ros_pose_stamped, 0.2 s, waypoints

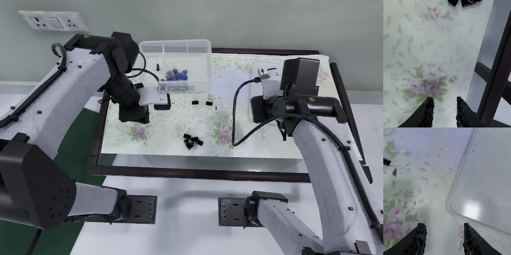R 292 -207 145, 52 5 -85, 21 -98 7, 34. L 247 129 139, -8 -21 -98, -98 -18 12, 22. Camera 6 -13 662, 38 1 -93, 3 -100 0
right_pose: {position: {x: 0.2920, y: -0.2069, z: 0.1454}, orientation: {x: 0.956, y: 0.112, z: 0.270, w: 0.004}}
right_gripper: {position: 0.0341}
left_pose: {position: {x: 0.2466, y: 0.1289, z: 0.1386}, orientation: {x: 0.768, y: -0.631, z: 0.033, w: 0.107}}
left_gripper: {position: 0.0225}

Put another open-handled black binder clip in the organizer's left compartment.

right_pose: {position: {x: 0.2568, y: -0.2249, z: 0.1617}, orientation: {x: 0.970, y: 0.167, z: 0.173, w: -0.025}}
right_gripper: {position: 0.0344}
left_pose: {position: {x: 0.2356, y: 0.1074, z: 0.1215}, orientation: {x: 0.720, y: -0.685, z: -0.011, w: 0.115}}
left_gripper: {position: 0.0223}
